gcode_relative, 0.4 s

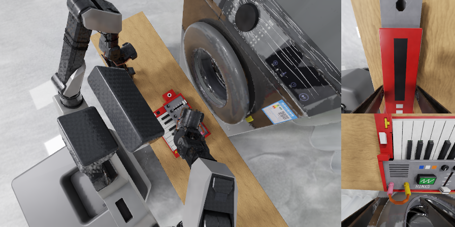R 335 -89 467, 48 1 -88, -2 100 0, 69. L 196 305 361, -4 -26 -96, 99 -15 0, 43. Camera 186 -105 1167, 13 19 -97, 83 -56 0

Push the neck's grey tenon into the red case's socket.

T1 G91 G1 X0.0 Y0.0 Z0.0 A0.0 B0.0 C0.0 S69.5
T2 G91 G1 X2.4 Y-0.3 Z27.6 A-0.4 B0.3 C-4.7 S28.9
